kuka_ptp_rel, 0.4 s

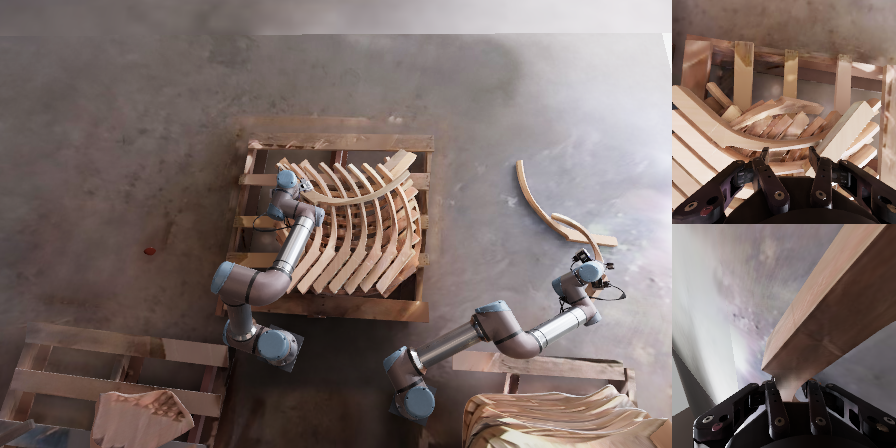R joints 47 -19 37 -145 -91 -67, 830 -907 256, 44 -43 -79, -27 78 -57, 39. L joints 93 -69 94 -115 -89 71, 599 466 347, -1 0 -100, 93 38 -1, 65. Camera -1 -15 2353, 28 13 -95, 35 -94 -3

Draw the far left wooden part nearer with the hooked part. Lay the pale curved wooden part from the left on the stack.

R: PTP_REL {A1 -2.10, A2 -8.70, A3 16.46, A4 -5.52, A5 1.99, A6 -4.41}
R: GRIP(0.0)
L: PTP_REL {A1 9.15, A2 -6.71, A3 5.22, A4 1.41, A5 0.01, A6 4.07}
L: GRIP(64.7)
